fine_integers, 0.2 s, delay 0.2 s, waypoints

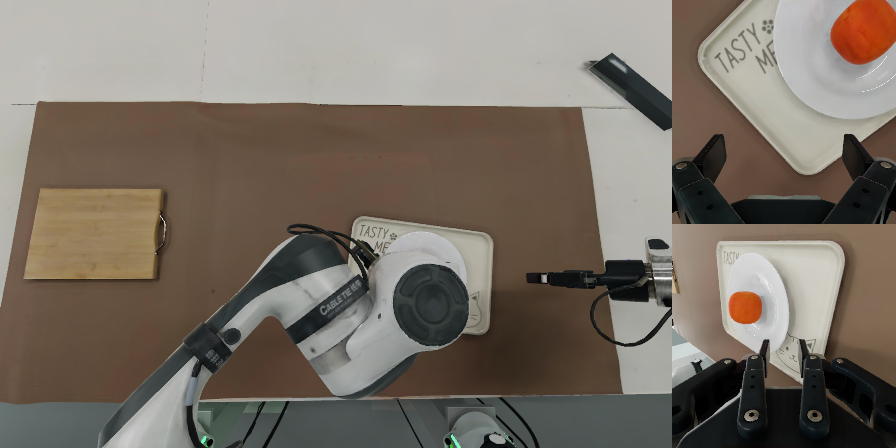R 449 -448 143, 0 69 -72, -1 -72 -69, 31. L 461 -104 169, 6 -5 -100, -74 -67 -1, 88. Camera 473 0 757, 15 -2 -99, 0 -100 2
44858,-44786,14295,-23751,162,-1,3142,46145,-10370,16864,28500,-12725,1121,8760

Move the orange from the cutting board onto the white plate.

44943,-44800,14271,-23762,200,-35,3189,43416,-443,18502,29157,-11650,17,8760
